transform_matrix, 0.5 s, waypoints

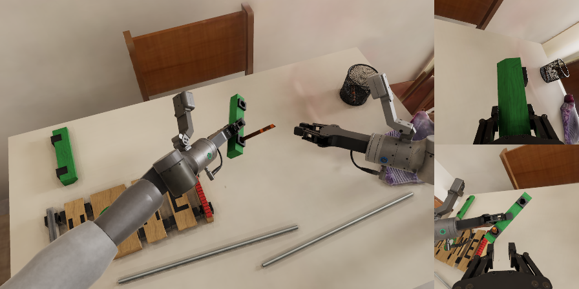R 446 -288 215, 72 62 -30, 44 -75 -49, 22. L 567 -182 116, 56 -71 -43, -28 -65 71, 40. Camera 121 20 811, 50 -18 -85, -33 -94 0
right matrix: 0.536 0.437 0.723 0.446 -0.224 -0.752 0.620 -0.288 0.814 -0.494 -0.305 0.215; gripper: 0.022
left matrix: 0.784 -0.276 0.557 0.567 0.274 -0.650 -0.708 -0.182 0.557 0.708 -0.434 0.116; gripper: 0.040

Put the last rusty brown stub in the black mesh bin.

right matrix: 0.532 0.453 0.715 0.488 -0.226 -0.738 0.636 -0.225 0.816 -0.500 -0.291 0.184; gripper: 0.027
left matrix: 0.784 -0.276 0.557 0.567 0.274 -0.651 -0.708 -0.182 0.558 0.707 -0.434 0.116; gripper: 0.000
